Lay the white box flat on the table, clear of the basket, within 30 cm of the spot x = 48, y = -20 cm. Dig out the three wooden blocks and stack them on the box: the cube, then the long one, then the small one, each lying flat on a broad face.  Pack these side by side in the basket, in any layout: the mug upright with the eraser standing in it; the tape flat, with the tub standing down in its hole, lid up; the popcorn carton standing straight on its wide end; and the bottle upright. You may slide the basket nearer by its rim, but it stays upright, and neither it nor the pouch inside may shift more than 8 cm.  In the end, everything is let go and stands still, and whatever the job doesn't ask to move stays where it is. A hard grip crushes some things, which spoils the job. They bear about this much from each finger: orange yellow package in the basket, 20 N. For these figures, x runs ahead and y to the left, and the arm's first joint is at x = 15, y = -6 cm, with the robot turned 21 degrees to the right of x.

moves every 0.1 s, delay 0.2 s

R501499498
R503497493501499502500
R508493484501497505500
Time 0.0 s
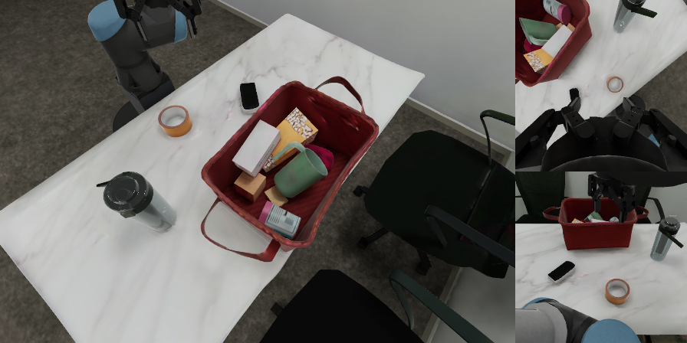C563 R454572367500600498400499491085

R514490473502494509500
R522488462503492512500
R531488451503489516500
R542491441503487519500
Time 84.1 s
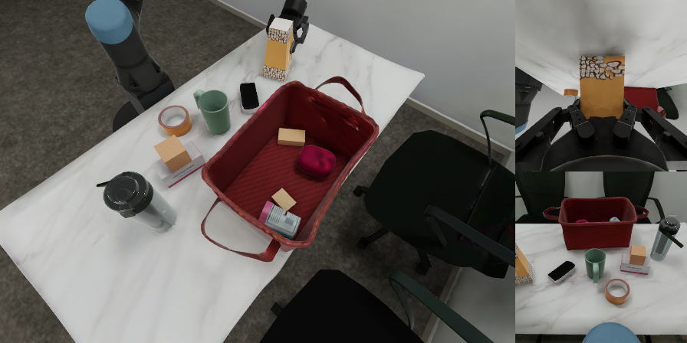C563 R517627433465545418592501461070

R500502500
R500502500
hold
hold
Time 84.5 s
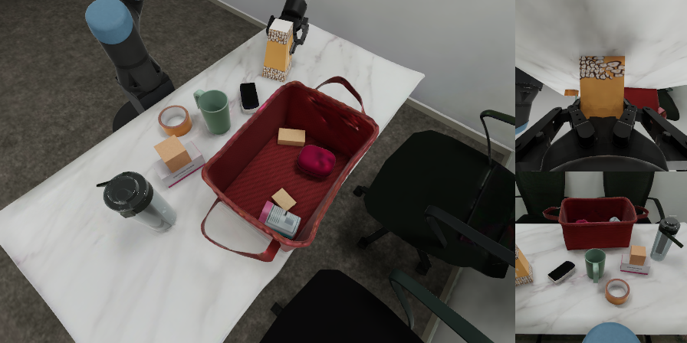C563 R517628433464545418592501461070

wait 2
R500499500
R500498501
R499497501
R499496501
R499496501
R499497501500500500512
R500497501500500500512
R500497501500500500512
R500497501500500500512
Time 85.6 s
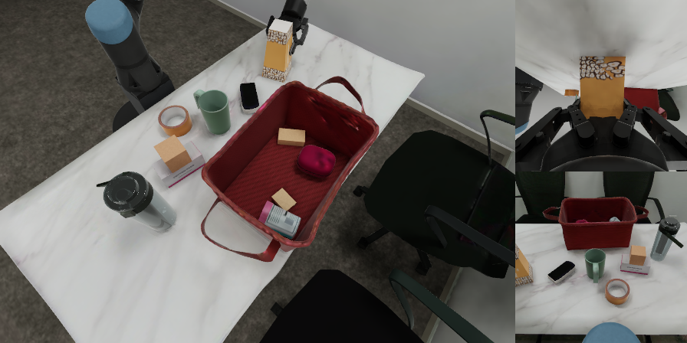C563 R517628433464545418592501460074

R500497501
R500497500
R500498500
hold
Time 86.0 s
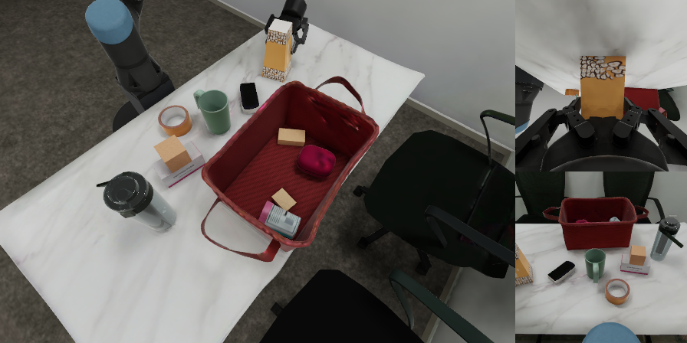C563 R517627434464545418592502460081

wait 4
R500483500
R500466500
R500449500
R500438500
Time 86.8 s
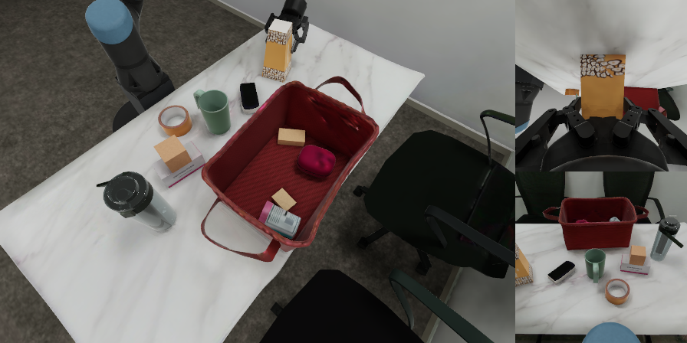C563 R517624434464545418592501460081

R500431500
R500429500
R500433492504505495500
R500437484508511490500
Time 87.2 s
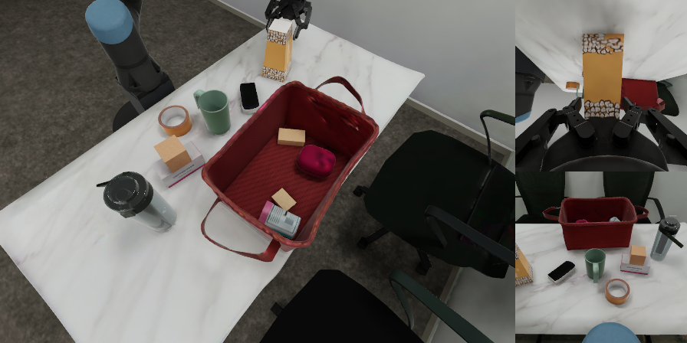C563 R517608434464545418592501460081

R500442474511516486500
R501445466514519483500
R501447459515521481500
R502448454516522480500
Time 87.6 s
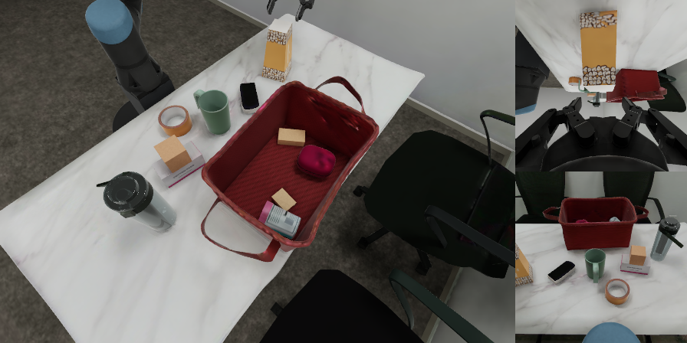C563 R517596430461553425588497452081

R502461463512517485500
R501473474509512489500
R501485485505506494500
R501492492503503497500
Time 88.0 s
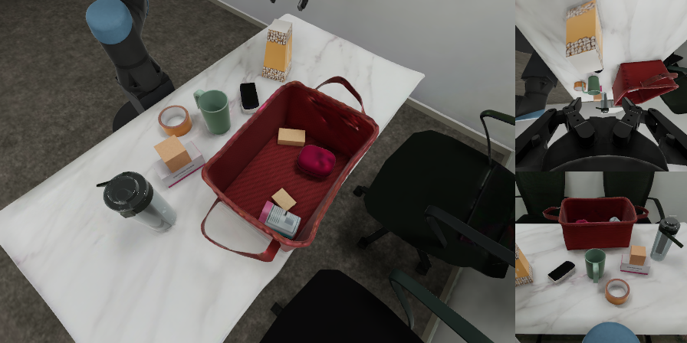C563 R517585420459567438578491438081

R501496496
R501498498
hold
hold
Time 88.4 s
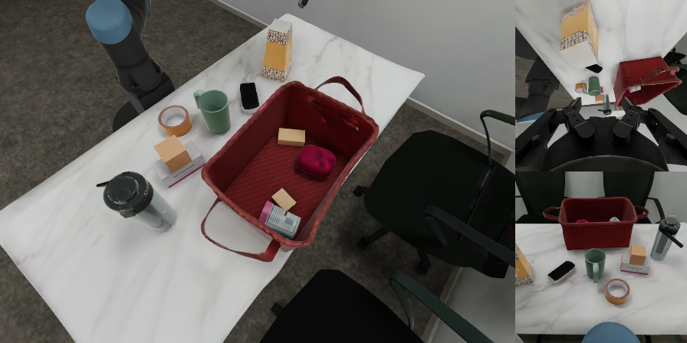C563 R517583418459569441576490436081

hold
R499503497501502499500
R498509489504507497500
R497517477510515494500
R496526463516524490500
R497533449522533485500
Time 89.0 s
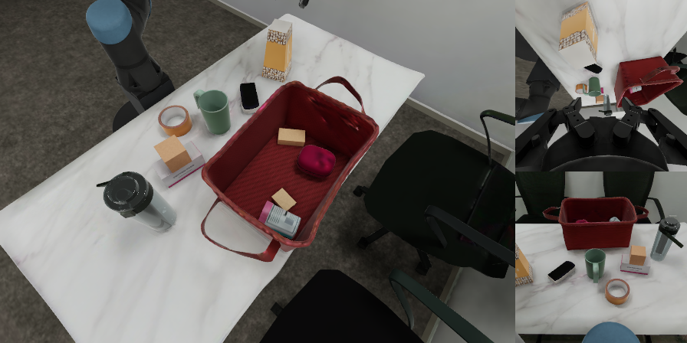C563 R517584416458573446572491431081

R500538436527540479500
R504538425530545474500
R509534415531547468500
R513527407531548464500
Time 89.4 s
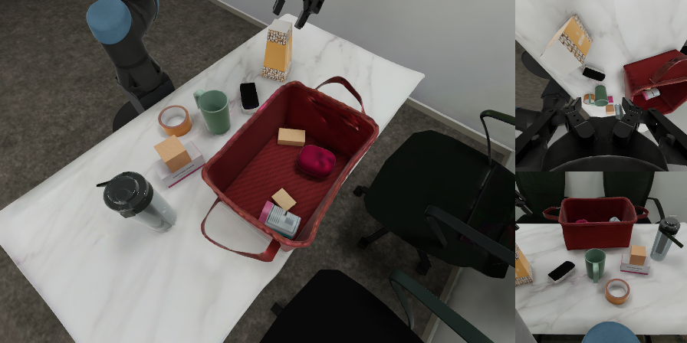C563 R517591404457586471551496414081

R514517400528546460500
R513507396524543459500
R510498397520539460500
R505492404515533463500
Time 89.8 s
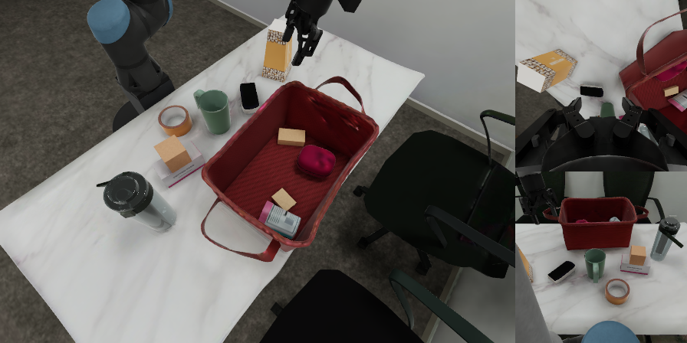C563 R520597382482598507514510401081

R501489417511527469500
R499490437507519476500
R497493459504512485500
R497496477502507491500
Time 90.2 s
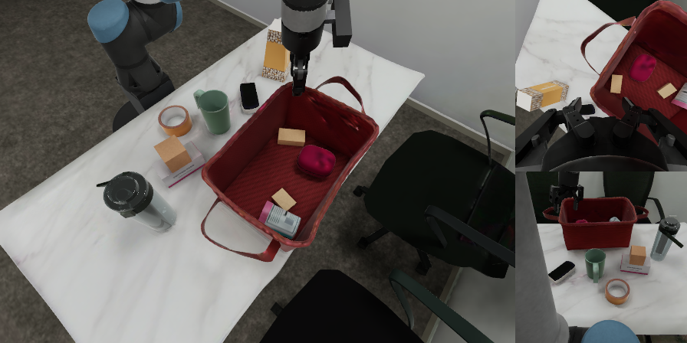C563 R521595358517596520491521403081

R498499490501503496500
R498501497
R499502500
R499503501
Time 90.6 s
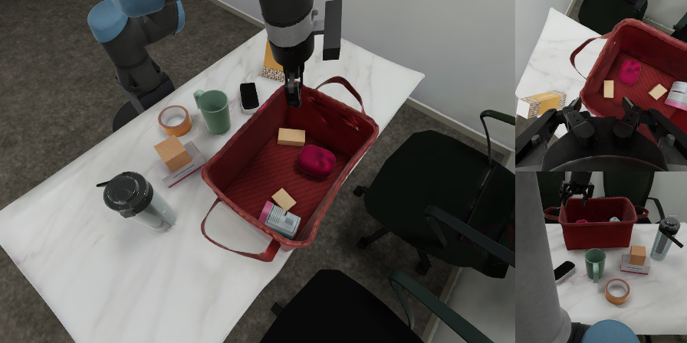C563 R521593353524595520488523403081

R499503501
R499503501
R499502501
hold
hold
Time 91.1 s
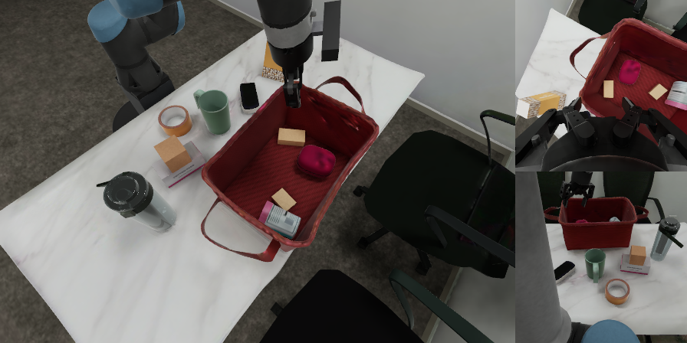C563 R521594353524595520488523403081

hold
R501515499
R502546498
R501576499
R500583500
R499567501
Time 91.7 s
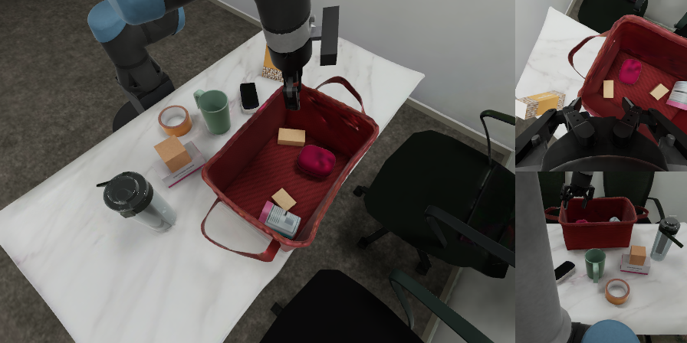C563 R521600353524595520488523403081

R499545502
R499526501
R499514501
R500507500
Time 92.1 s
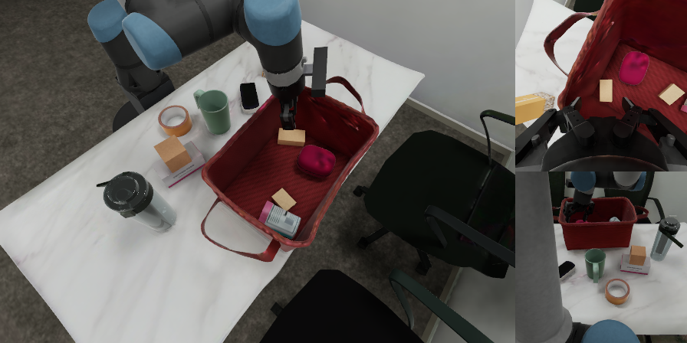C563 R521615353524595520488523403081

R500504500
R500503500
hold
hold
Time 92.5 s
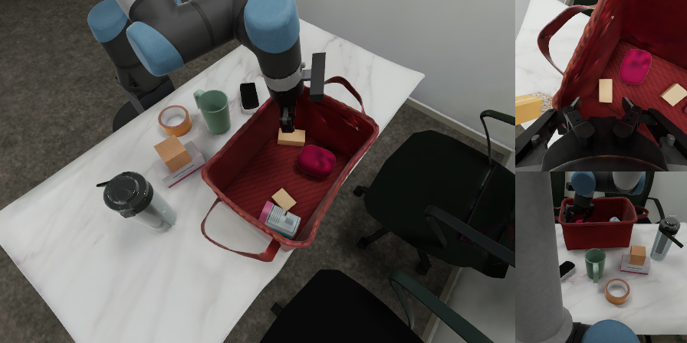C563 R520616353524595520488523403081

hold
hold
hold
R501501500500500500469
R501503499500500500469
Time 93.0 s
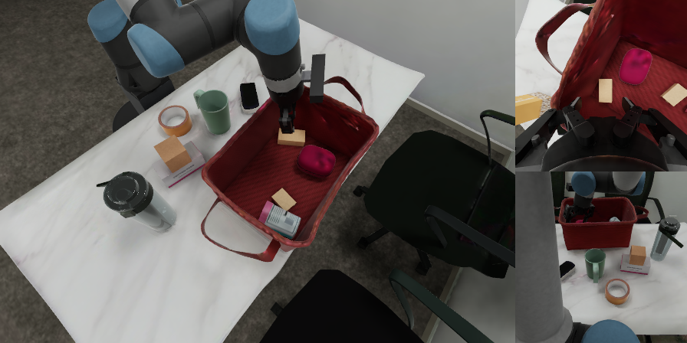C563 R520617353524595520488523403081

R501505499500500500469
R502506498
R502511499500500500482
R503516500
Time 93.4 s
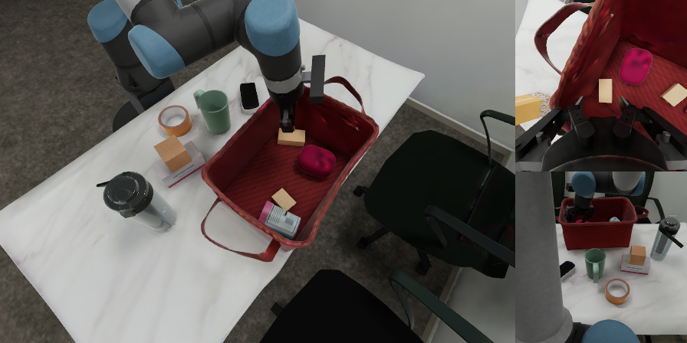C563 R521618353524595520488523403052

R503520501
R503522502
R503524503
R503521503
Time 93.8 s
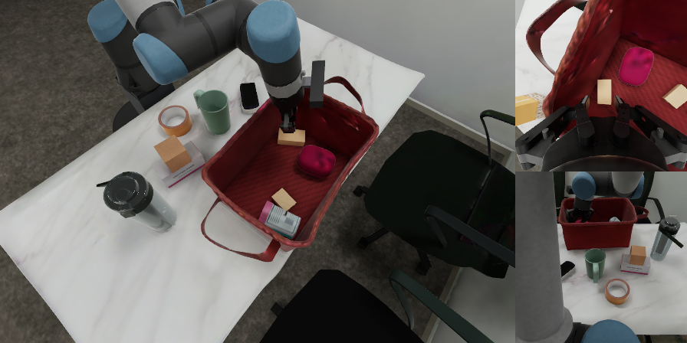C563 R521621353524595520488523403051

R503521503
R503521503
R503522503
R503522503
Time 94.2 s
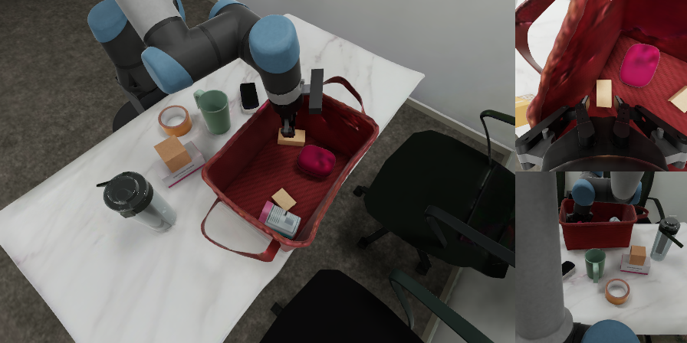C563 R522626354524595520488523403051

R502521503
R502519503
R502516502
R502515502
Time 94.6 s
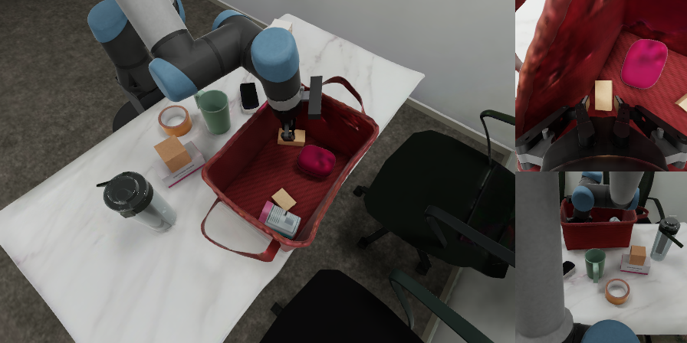C563 R522632354524595520488523403051

R502514502
R502513502
R502512502
R501511502
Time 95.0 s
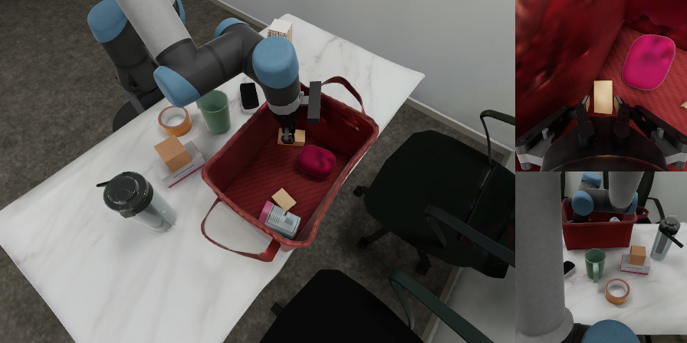C563 R523635355524595520488523403051

R501510502
R501509501
R501508501
R501507501
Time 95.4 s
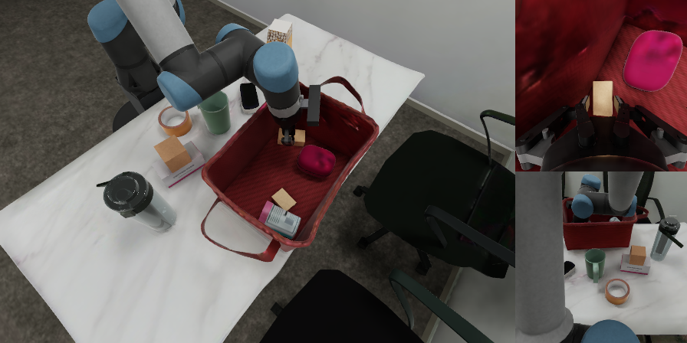C563 R523638355524595520488523403051

R501506501
R501506501
R501505501
R501505501
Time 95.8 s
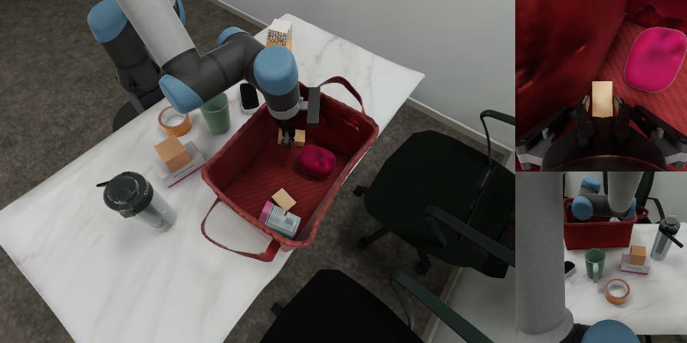C563 R523639355524595520488523403051

R501505501
R501505501
R501505501
R501505501
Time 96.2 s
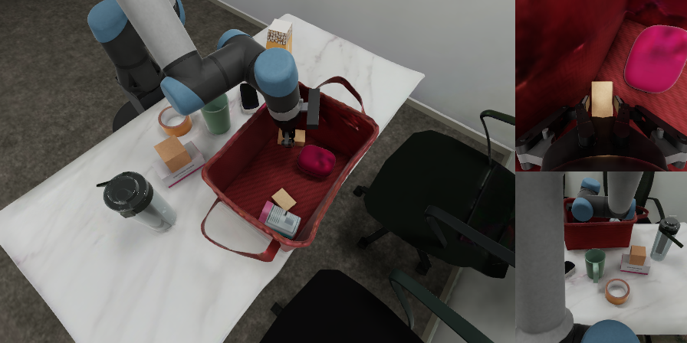C563 R524640355524595520488523403051

R501504501
R500504501
R500504501
R500504501
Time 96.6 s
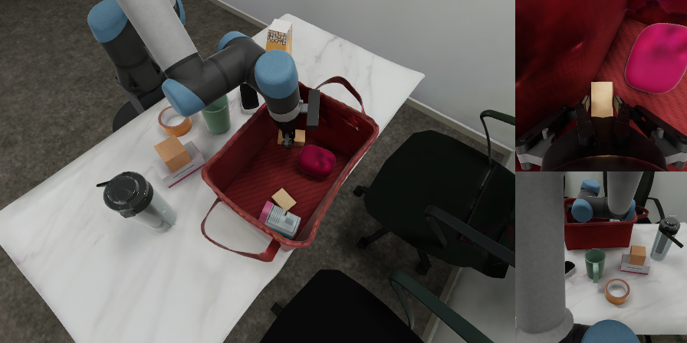C563 R524641355524595520488523403051

R501504501
R501503501
R501502501
hold
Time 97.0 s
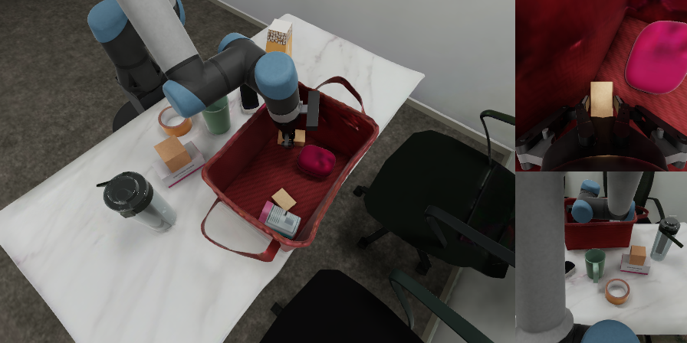C563 R524642355524595520488523403051

hold
hold
R500500500500500500460
R500500500500500500460
R500500500500500500460
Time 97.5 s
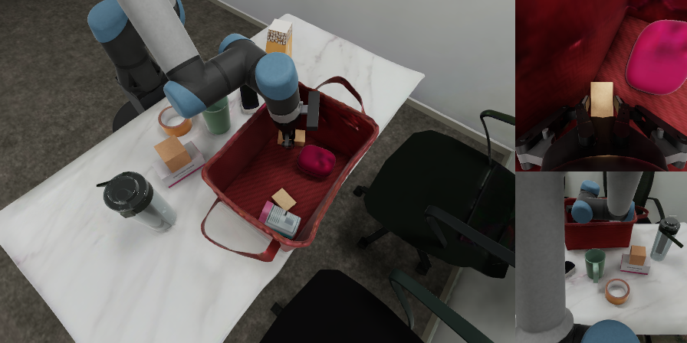C563 R524643355524595520488523403051

hold
R499498501500500500460
R499498501500500500460
R499498500500500500460
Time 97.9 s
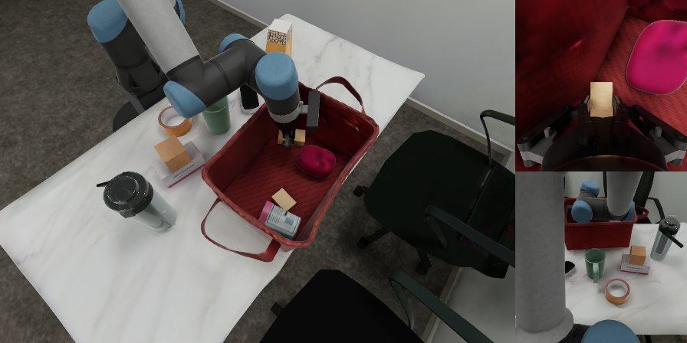C563 R524642355524595520488523403044

R499498500
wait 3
R499478500
R499458500
R500440500
R501427499
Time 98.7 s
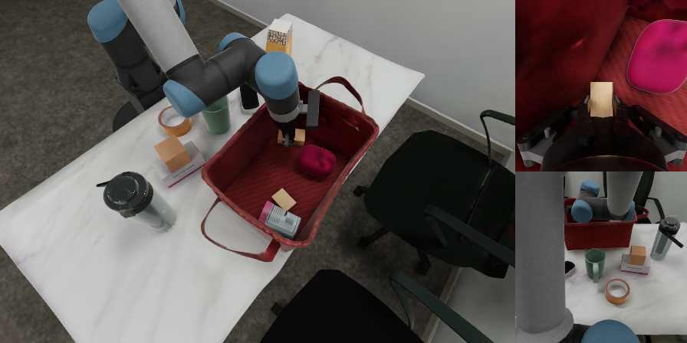C563 R523639356523595520488524404044

R501420498
R501416498
R501414498
R501413498
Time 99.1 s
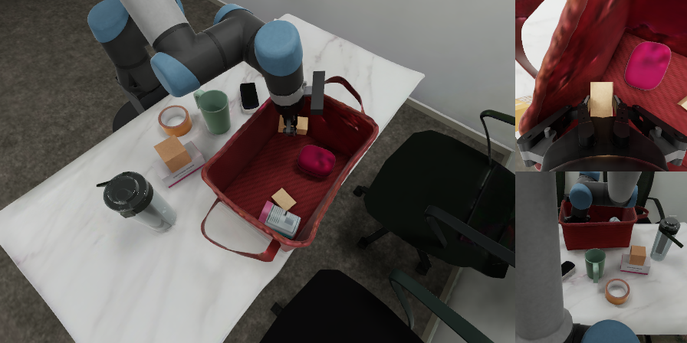C563 R523621356523595521488524404044

R494419496500508499490
R486425493500517499490
R476431490500524499490
R469434487499530499490
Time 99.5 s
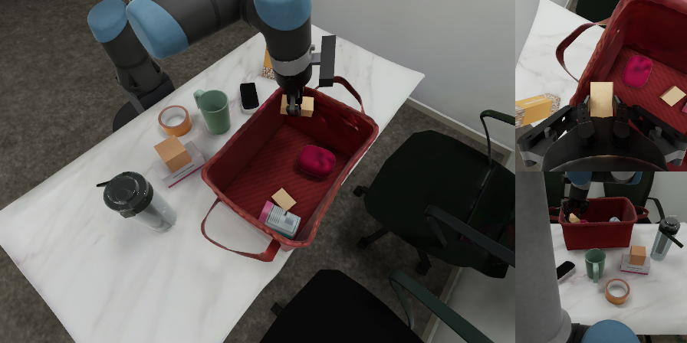C563 R523605356524595520485524404044

R462436485499532499490
R457438484499534499490
R453439483500534499490
R450440482500534499490
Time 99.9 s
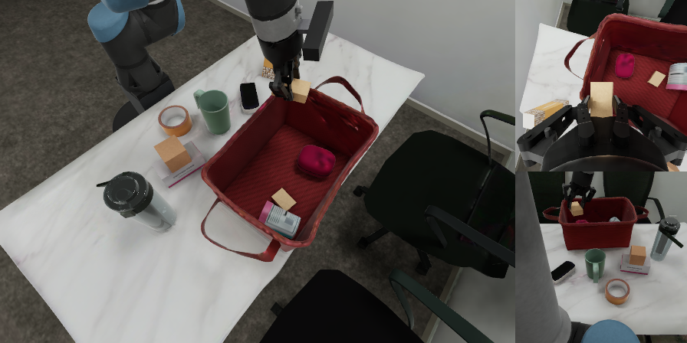C563 R515589353528595513462524410044

R447441481500534500490
R445441481500534500490
R457455485500526500490
R471468490499518500490
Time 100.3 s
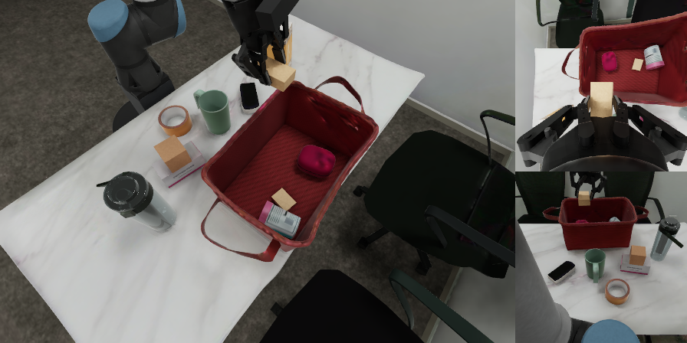C563 R501574349531595504436524427044

R483480494499511499490
R492489496499506499490
R497493497499503499490
R499496498
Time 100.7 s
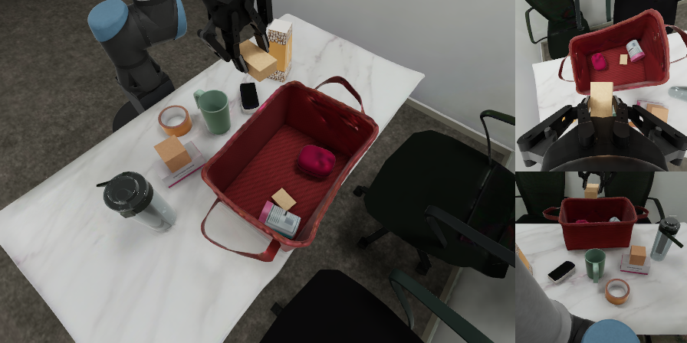C563 R496568347531595500428524434044

R500497498
R500498499
hold
hold
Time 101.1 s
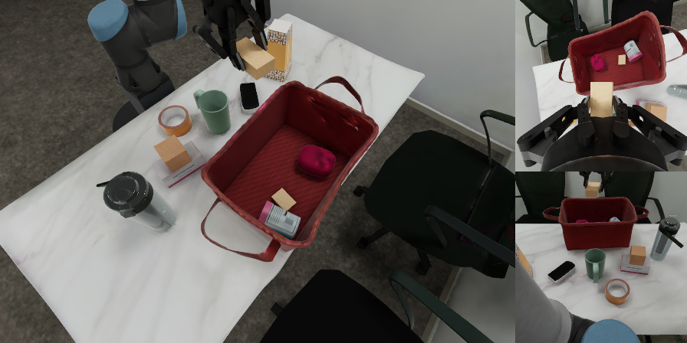C563 R495567346532595499428524435044

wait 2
R494507494
R476524480500500501490
R448549464500501502490
R416576451501502502490
R425568459
R406582460501503501490
R395590469501503500490
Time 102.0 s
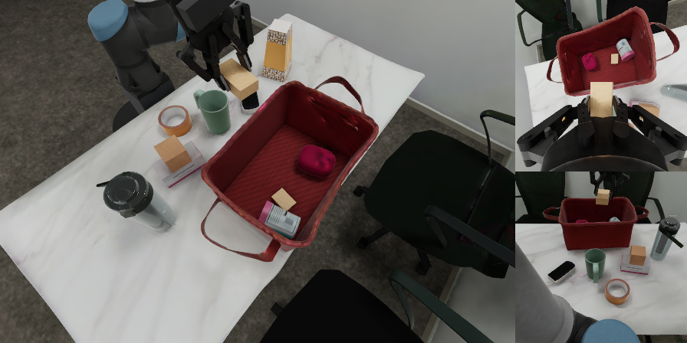C563 R482579337531595499427523436044

R414573478501503500490
R409576487501503500490
R417570496501503499490
R430559501
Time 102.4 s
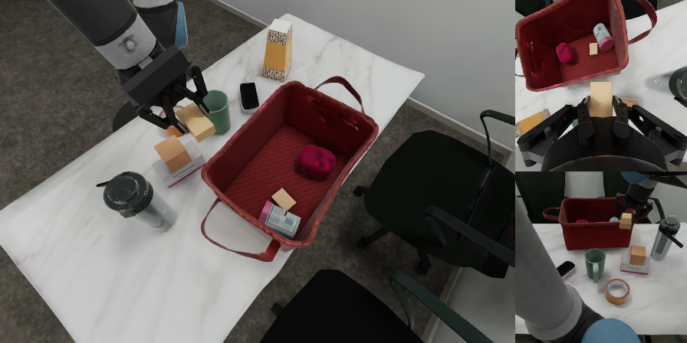C563 R458599329530595498425523438044

R450543503
R470527504
R484515504
R493508503
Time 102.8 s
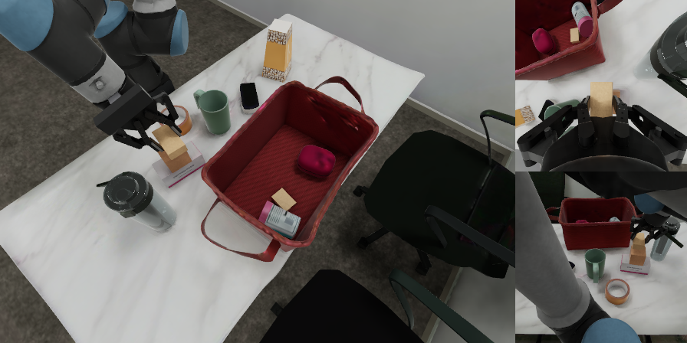C563 R444610329531595498424523439044

R497505503
R499504503
R500503503
R500502502
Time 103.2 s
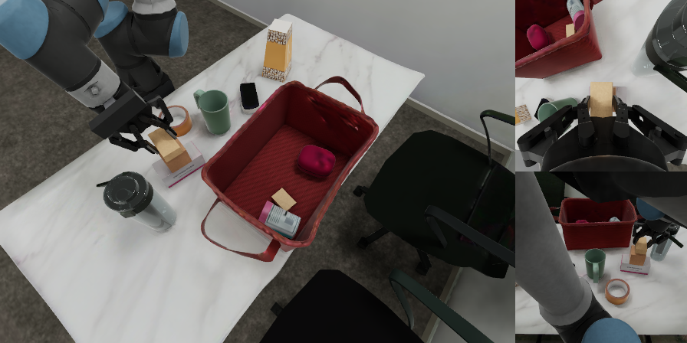C563 R443612330531595498424524439044

hold
hold
hold
hold
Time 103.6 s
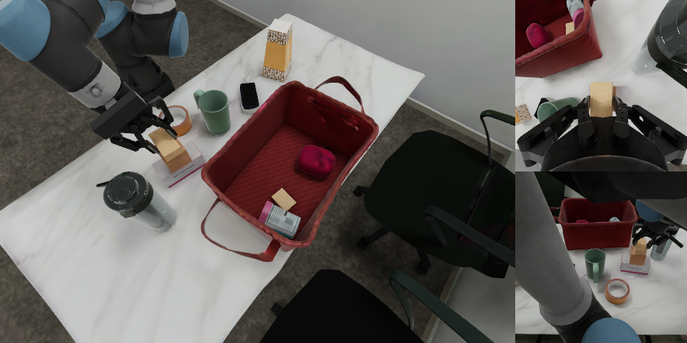C563 R443612330531595498424524439044

R500500500
R500501500
hold
R500502500
R500503500
R500503500
R500504500
R500504500
R500504500
R500504501
R500505501
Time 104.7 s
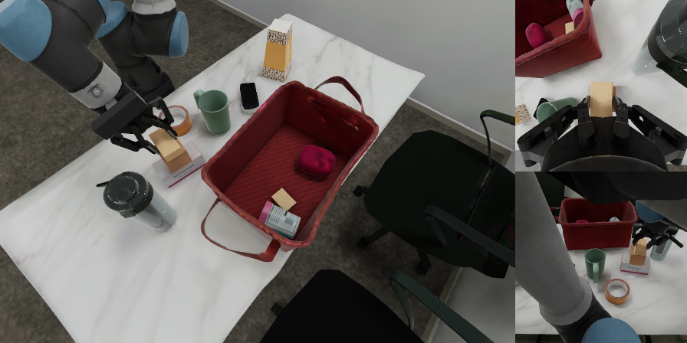C563 R443613330531595498424524439044

R500504501
R500504501
R500504500
R500503500
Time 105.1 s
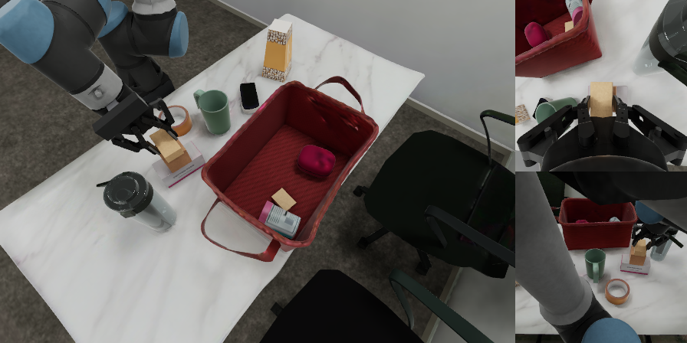C563 R443614330531595498424524439044

R500503500
R500503500
R500503501
R500503501
